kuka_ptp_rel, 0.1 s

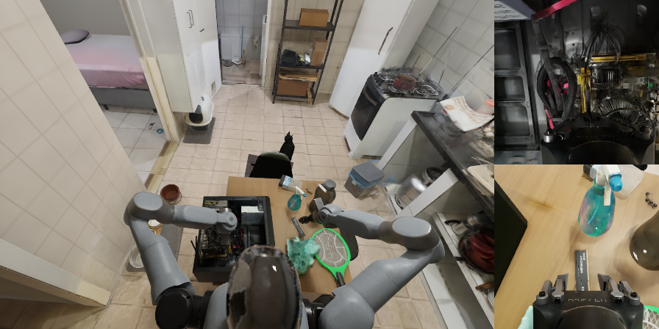R joints 52 42 -124 100 118 -21 8, 527 -278 116, 38 19 -90, 36 -93 -4, 49. L joints 147 50 -79 -114 20 -2 56, 402 149 75, 16 1 -99, -9 100 0, 4. Camera -89 33 1241, 67 3 -74, 6 -100 2

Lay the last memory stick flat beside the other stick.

R: PTP_REL {A1 0.77, A2 -0.72, A3 0.05, A4 0.29, A5 0.52, A6 -0.24, A7 -0.07}
R: GRIP(50.2)
L: PTP_REL {A1 -0.72, A2 -0.22, A3 -0.30, A4 -0.38, A5 -0.57, A6 -0.28, A7 0.50}
L: GRIP(0.0)
